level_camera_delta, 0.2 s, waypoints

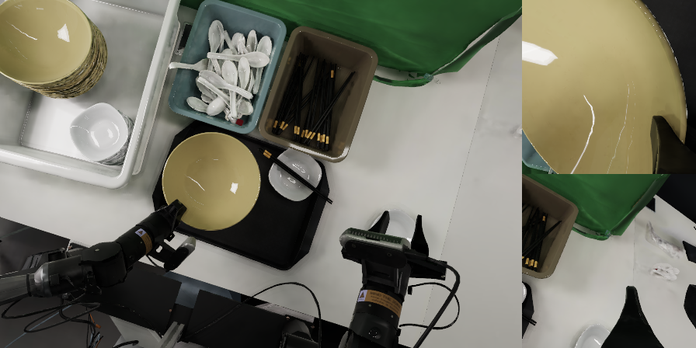R 221 571 -35, 43 53 74, 85 -51 -13, 44. L -185 820 -25, 37 84 39, -61 54 -58, 3. Camera 966, 0 100 7, 100 0 0

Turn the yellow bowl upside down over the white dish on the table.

R500500501500500499501 L501499501500500499497
